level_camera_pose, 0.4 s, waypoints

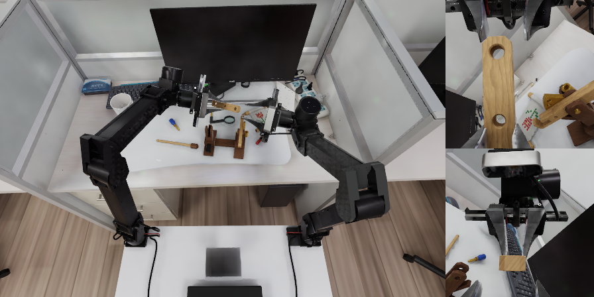R 71 593 474, -98 -3 22, 18 -68 71, 40. L -13 612 518, 96 28 0, -19 67 -71, 22. Camera 833, -1 87 50, 100 1 0
R518648369402497522518432571040 L497653380596528500481567429022

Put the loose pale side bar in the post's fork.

R509648371403496524520433572042 L497653380596528500481567429009
